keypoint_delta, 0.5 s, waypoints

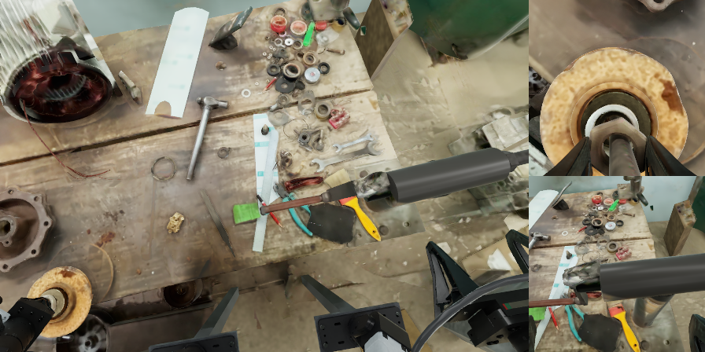R 246 341 -7, -13 55 82, 99 3 14, 98. L -480 647 -139, -36 90 25, 56 0 83, 36. Camera 757, 0 97 23, 100 0 0

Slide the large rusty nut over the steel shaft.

R500500500495500499504500501 L497516500481500468522500527
